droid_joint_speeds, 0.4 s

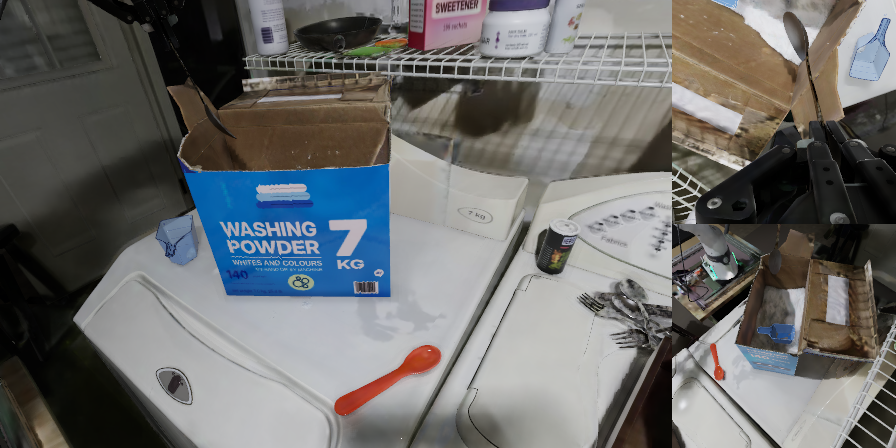R joints 7 -32 -12 -125 7 112 -67, 463 -14 401, 32 21 -93, -85 49 -18, 3. Camera 197 -509 446, 62 55 -57, 62 -78 -8

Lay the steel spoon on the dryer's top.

[0.00, 0.00, -0.01, -0.01, 0.00, 0.01, 0.00, 1.00]
